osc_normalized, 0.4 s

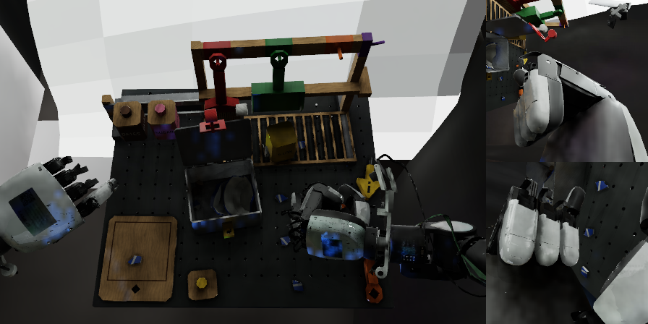R 443 -139 79, 44 10 -89, 14 -99 -4, 63, tips 48 124 77, 53 37 82, 28 80 14, 41 79 -2, 54 79 -14. L 396 211 221, 10 -49 -87, 38 -79 49, 61, tips 37 -118 76, 38 -31 80, 23 -73 15, 37 -72 0, 53 -72 -12. Camera 147 -12 851, 43 0 -90, -4 -100 -2

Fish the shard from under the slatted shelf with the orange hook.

[-0.297, -0.193, -0.083, -0.041, 0.273, -0.083, -0.42, 0.000, 0.000, 0.000, 0.000, 0.000, 0.000, 0.000, 0.000, 0.000, 0.000, 0.000, 0.000, 0.000, 0.000, 0.000, 0.000, 0.000, 0.000, 0.000, 0.000, 0.000, -0.35, 0.000, 0.000, 0.000, 0.000, 0.000, 0.000, 0.000, 0.000, 0.000, 0.000, 0.000, 0.000, 0.000, 0.000, 0.000]
